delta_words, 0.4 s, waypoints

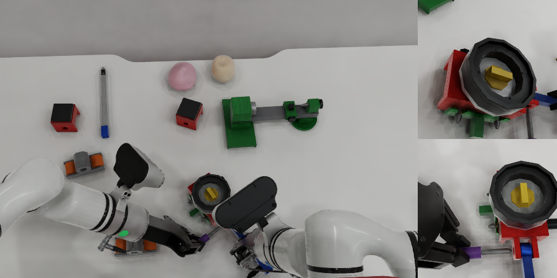R 66 761 174, -21 94 27, 80 0 60, 10. L -24 763 171, 66 75 -5, 51 -49 -70, 12. Camera 796, 0 90 45, 100 0 0

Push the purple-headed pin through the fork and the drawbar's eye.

R away 1 tipaway 0 close 10 L right 9 up 1 away 6 tipaway 0 close 12
